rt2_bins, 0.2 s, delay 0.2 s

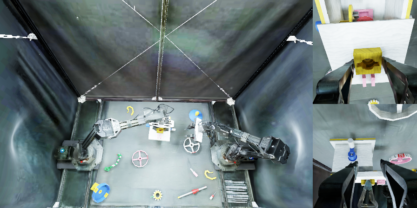R 126 -190 130, 7 56 -83, -99 10 -2, 36. L 143 -15 142, -1 0 -100, -11 -99 0, 44. Camera -230 48 1236, 46 -3 -89, 0 -100 3

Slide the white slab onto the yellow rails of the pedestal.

0 128 128 128 128 128 128 107 135 127 129 128 128 128 92
